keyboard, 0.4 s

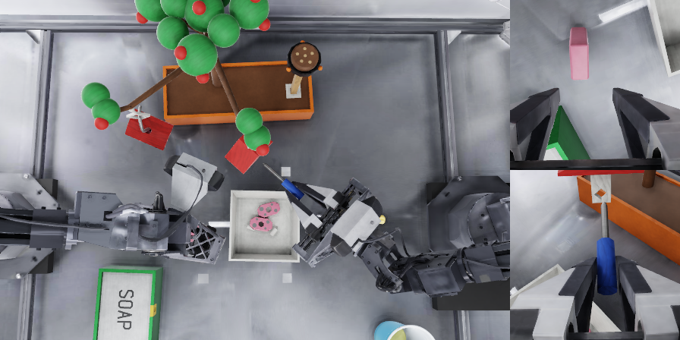R 80 710 64, -70 35 62, 66 0 75, 13. L -107 760 -7, 4 100 -2, 93 -5 -37, 39. Camera 883, 2 99 14, 100 -2 0

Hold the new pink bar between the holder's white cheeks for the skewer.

R> x12 L> f4 q1 j1
